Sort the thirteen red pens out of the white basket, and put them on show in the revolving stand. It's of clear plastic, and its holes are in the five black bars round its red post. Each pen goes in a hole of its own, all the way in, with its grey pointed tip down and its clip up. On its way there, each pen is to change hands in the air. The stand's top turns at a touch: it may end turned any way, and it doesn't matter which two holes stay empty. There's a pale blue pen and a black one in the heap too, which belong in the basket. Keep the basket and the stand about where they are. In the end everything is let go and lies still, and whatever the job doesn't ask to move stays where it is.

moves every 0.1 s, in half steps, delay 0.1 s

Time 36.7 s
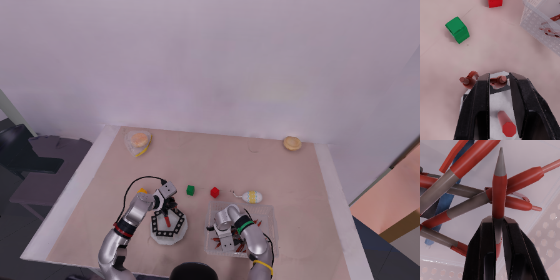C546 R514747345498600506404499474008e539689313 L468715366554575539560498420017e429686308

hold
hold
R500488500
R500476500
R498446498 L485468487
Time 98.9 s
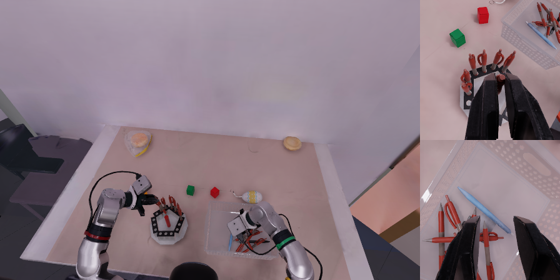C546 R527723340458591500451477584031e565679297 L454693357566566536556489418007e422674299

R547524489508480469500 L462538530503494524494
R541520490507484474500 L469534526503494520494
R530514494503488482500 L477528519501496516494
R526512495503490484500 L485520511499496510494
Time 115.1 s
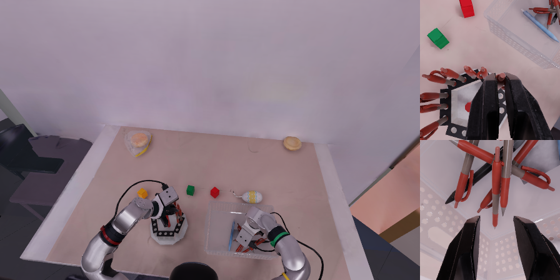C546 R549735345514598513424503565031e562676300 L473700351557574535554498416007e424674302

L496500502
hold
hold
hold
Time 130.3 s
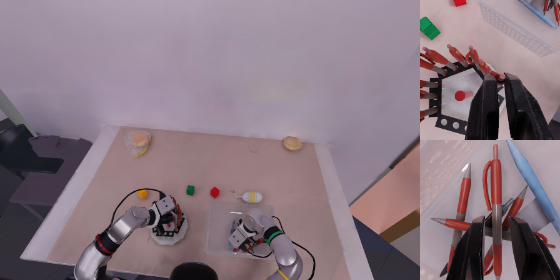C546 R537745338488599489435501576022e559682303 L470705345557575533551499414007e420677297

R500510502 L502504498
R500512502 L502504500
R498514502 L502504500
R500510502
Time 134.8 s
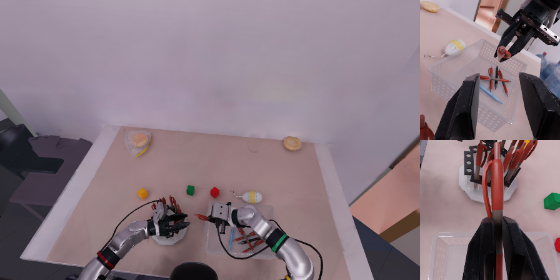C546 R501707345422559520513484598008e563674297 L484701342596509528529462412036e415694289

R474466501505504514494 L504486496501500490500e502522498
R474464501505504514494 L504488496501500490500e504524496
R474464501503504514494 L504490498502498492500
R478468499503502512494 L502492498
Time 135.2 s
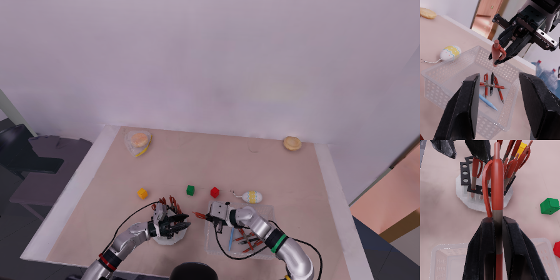C546 R498705345420556524518484597008e563673298 L485700341596502528527460412036e416698289

R482470499505500510494 L502494498
R486474499504498508494 L500494498
R488476501504498508494 L500494500
R488476501504498508494 L500494500
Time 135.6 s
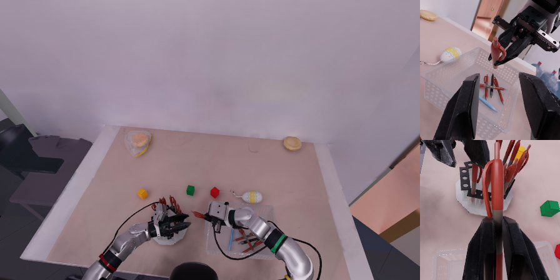C546 R497704345420554524519485597008e563673298 L485700341596501529527460412036e416698289

R488476501504498506494
R492482500
R496488502
R498494502
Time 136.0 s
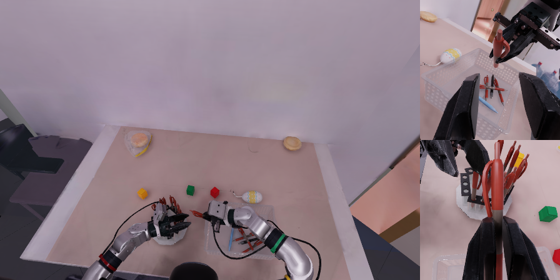C546 R496702345418552524519484597008e563673298 L485699341596501529527461412036e416698289

hold
hold
hold
hold
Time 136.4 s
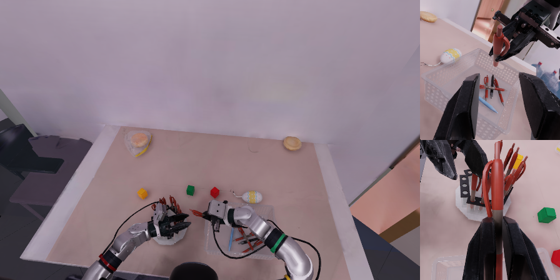C546 R496701345418552525519484597008e563673298 L485699341596501529527461412036e416698289

L517480513500502498495
L532458528500502500495
L528468526
L517492519492498502494
L513500513492498500495
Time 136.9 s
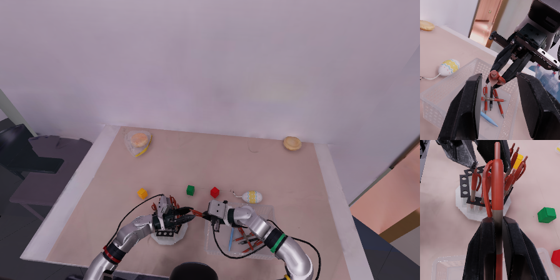C546 R496701345418552525519484597008e563673298 L489692344596500528526462411030e419697294

L509498510496500500491
L504502506498500500493
L500506502
hold
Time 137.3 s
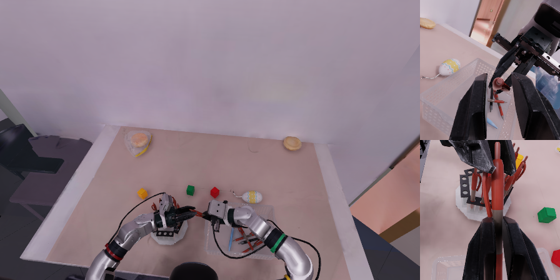C546 R496701345418552525519484597008e563673298 L491692346596501528526461412021e420697296

hold
hold
L502502500498500500479
L500502502498500500479
L500502500500500500492
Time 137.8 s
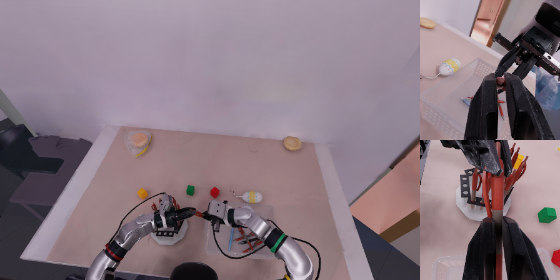C546 R496701345418552524519484597008e563673298 L491692346596501529527460412008e420697296

L502500500500500500494
L500500500500500500494
L500500500500500500494
R500500500500500502520
R500500500500500502520
R500500500500500500514
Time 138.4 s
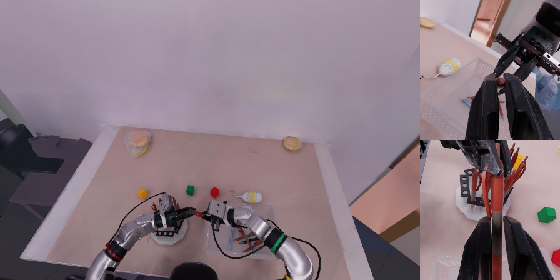C546 R496701345418551525519484597018e563673298 L491692346596501529526460412007e420698296

hold
hold
hold
hold
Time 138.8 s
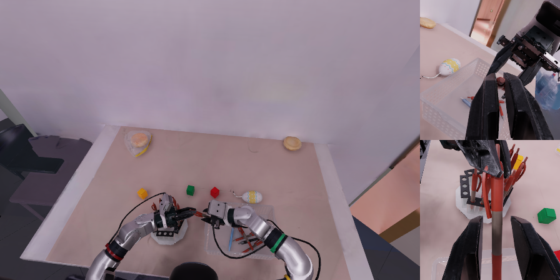C546 R496701345418551525519484597026e563673297 L491692346596501529526460412007e420698296

R526486491
R551470483
R553480483492508494506 L476484507500500508494e498490500
R539498486481516491506 L453468513501498516494e494468500
R524510491481514491500 L455468515501496514494
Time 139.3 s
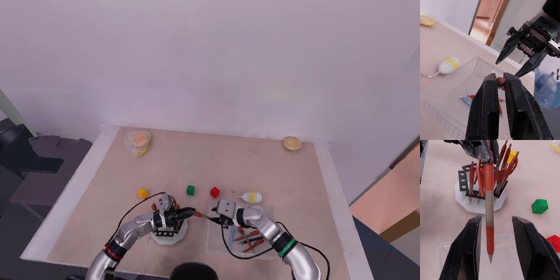C546 R504697344420553527523485596030e566671293 L489691346596503528527460412007e420696296

R528518494479518489500 L449466515501496516494
R534524496475522487500 L443466515499498520494
R528518496481518489500 L451474515501496516494
R532524496479520489500 L449484515497494518494
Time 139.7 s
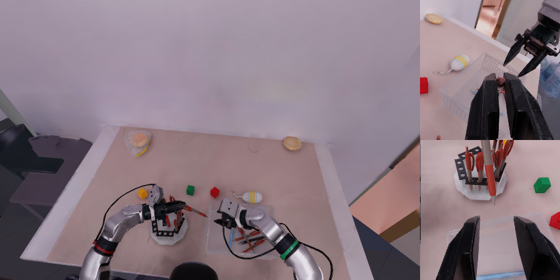C546 R509699343426561529533495594032e566669291 L480684348595512529531465411007e419689296

R538528498477524487500 L441482517497494524494
R546536499473530486500 L429476520498492530494
R550540499471530484500 L425488522494492530494
R550544499469530484500 L429502520492490531494
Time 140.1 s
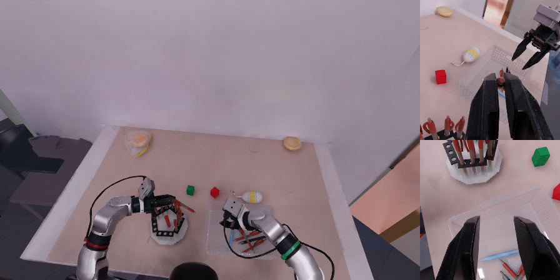C546 R515703342436570530546504589032e566668290 L472678350592525529536472411007e419681297

R550544501471530484500 L431510520494490532494
R550548499471530484500 L437522516494490532494
R552550501471530484500 L437526518494490534494
R552552501469530484500 L443534515496492534494
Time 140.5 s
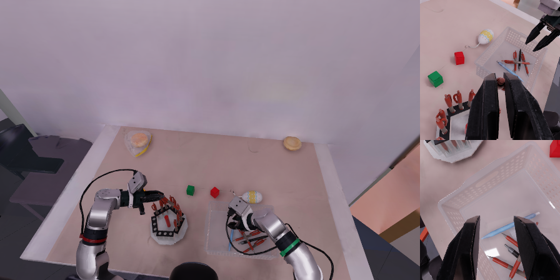C546 R523711342448581528562513578032e565667292 L462677353585541532543478412007e421675299

R554552501471532484500 L447536515498492532494
R556554499471532484500 L453548513496492532494
R556558497469532484500 L455550513498492532494
R554556499471528484500e487522527 L459556510500494532494
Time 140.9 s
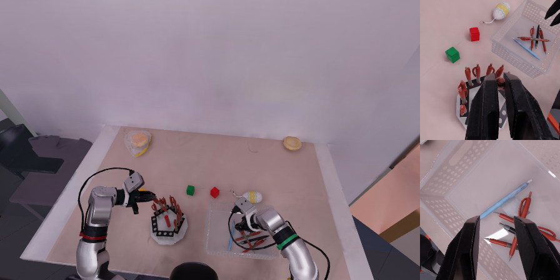C546 R532719343461589522576518563032e563668295 L454683355575557534550486414007e422673299

R552550499473526486500e487522525 L464554508500494528494
R544536501481520487500 L472548508499496522494
R536524504487516489500 L480538507499496518494
R532526500489514491500 L482532507501496514494
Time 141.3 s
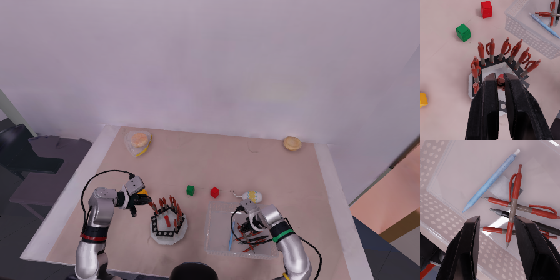C546 R538726342468594514585521549032e561671299 L449692356565567535553493416007e421675298

R530524498489512491500 L484528505501498512494
R526520499491508490500 L486522505501498510494
R524518499494506492500 L488518505500498508494
R524518497494506492500 L488518503500496508494
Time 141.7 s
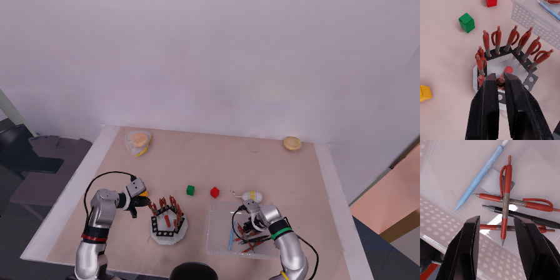C546 R541729343472595511588521543032e560672301 L447696357561571535554496416007e421676298

R522518497494506492500 L488518503500496508494e498494492
R522516499494506492500 L488518503500498506494
R518514497494504492500 L494514502
R516510497496504494500 L496508502
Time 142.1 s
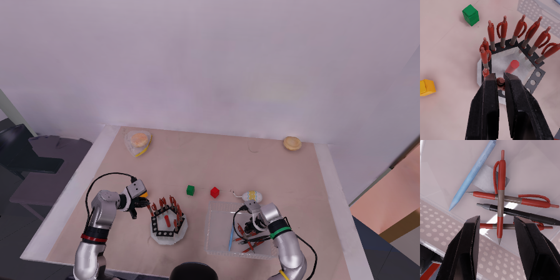C546 R543731343474596509590521539032e559673302 L445699357557573536555499416007e420675297

R514508497496502494500 L496502500
R512506497
R514506497
R512504497 L496502500
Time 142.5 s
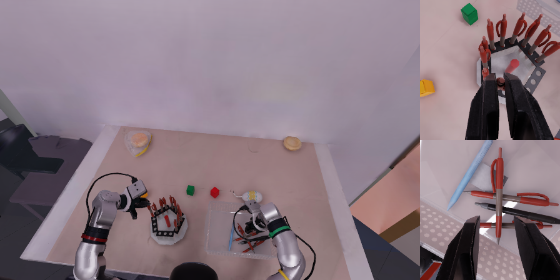C546 R543731343475596508590521538032e558673302 L446700357557574536554499416007e420675297

R508504498 L496502500
R504502500
hold
hold
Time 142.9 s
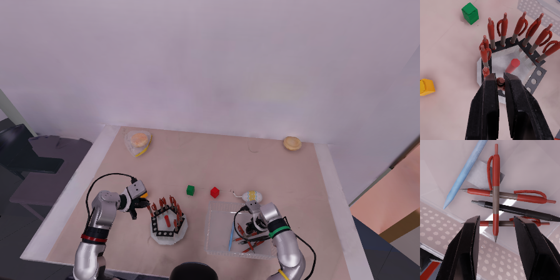C546 R544732342476597507590519538032e558673302 L445700357557574536555499416007e420675297

hold
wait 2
R503524482496498494491 L502502502
R506546466489496487491 L504506502
R499556456485496487495 L506508502
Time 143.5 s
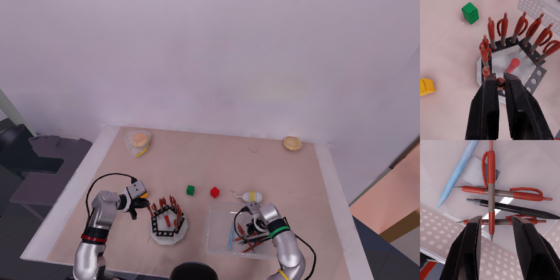C546 R546734341480598506591516538026e559674302 L445700357557574536555499416007e420675297

R494544464485496491500 L508506502
R489538479492496496500 L506506502
R489536491 L504508500
R488532497 L504508500
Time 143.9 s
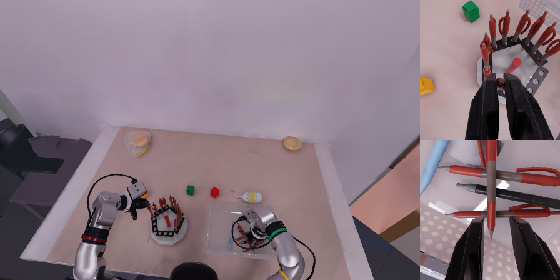C546 R547742335488599499591512539023e559678303 L445702357557574536556498417007e420676297

R486526501 L504504500
R488516501 L504500502
R492514500 L504502502
R492514498 L502504502
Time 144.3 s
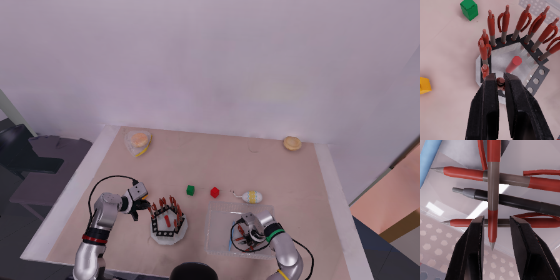C546 R546747335488599498591512540023e559680303 L445704357557574536555498417007e420677296

R490518499 L500506502
R490512499 L502502500
R492506500 L500502500
R494502500 L500504500
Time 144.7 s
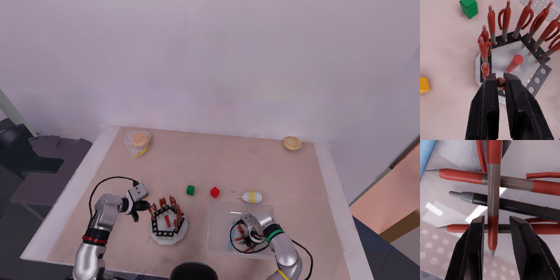C546 R546749335488599498591512540023e559681304 L445706357557574536555498417007e419677296

R494502498
R494502498
R494502498 L502496502
R494500498 L502494502
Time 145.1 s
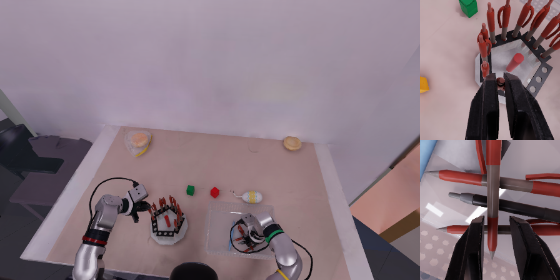C546 R546749335487599499591512540023e559682304 L445707357557574536555498417007e419678296

R496500498 L500496500
hold
hold
hold
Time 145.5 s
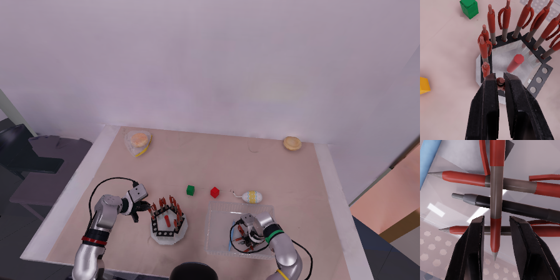C546 R545749335486599498591513540023e559682304 L445706357557574536555498417007e419678296

hold
R500500500500502500477 L502522502496500502494
R500500500500502500477 L504544506494500504494
R500500500500500500491 L504548504
R502500500500500500493 L504542502
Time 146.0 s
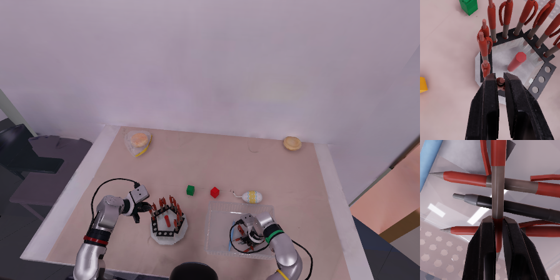C546 R545749335486599499591513539008e559682303 L446710358556575535555498417007e419679296

R502500500500500500493 L502524500500500502514
R502500500500500500493 L502510500500500500511
L502504500500500500507
L498504500
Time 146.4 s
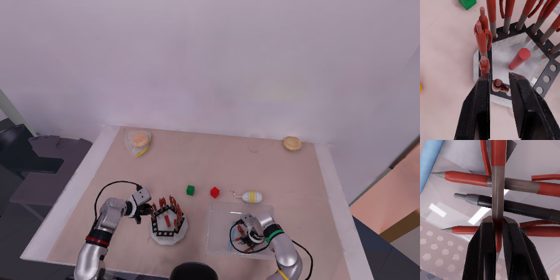C546 R544749335485599498591514539008e559682303 L446714358556575535555498417017e419680296

L498504500
hold
R502488500
R502476500
